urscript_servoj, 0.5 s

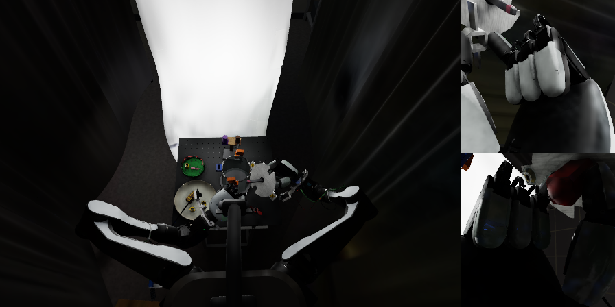R joints -64 -58 76 -12 82 40, 352 -138 212, -35 77 53, -91 -42 0, 26, tips 40 97 68, 43 48 76, 23 76 1, 39 72 -12, 53 71 -25. L joints 47 -44 8 -4 -66 121, 262 -12 244, 25 -64 -72, 30 -66 69, 20, tips 34 -95 75, 36 -53 81, 15 -76 10, 31 -76 -4, 44 -76 -15. Camera -127 35 1157, 54 -3 -84, -4 -100 1
servoj([-1.1189, -1.0207, 1.3182, -0.2135, 1.4394, 0.6983]) # right
rq_move(185) # right
set_thumb([0.040, 0.097, 0.068]) # right
set_index([0.043, 0.048, 0.076]) # right
set_middle([0.023, 0.076, 0.001]) # right
set_ring([0.039, 0.072, -0.012]) # right
set_little([0.053, 0.071, -0.025]) # right
servoj([0.8274, -0.7701, 0.1396, -0.0692, -1.1446, 2.1111]) # left
rq_move(202) # left
set_thumb([0.034, -0.095, 0.075]) # left
set_index([0.036, -0.053, 0.081]) # left
set_middle([0.015, -0.076, 0.010]) # left
set_ring([0.031, -0.076, -0.004]) # left
set_little([0.044, -0.076, -0.015]) # left

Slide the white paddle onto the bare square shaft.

rq_move(255) # right
servoj([0.6904, -0.9764, 0.2925, -0.0771, -1.2631, 2.1429]) # left
rq_move(255) # left
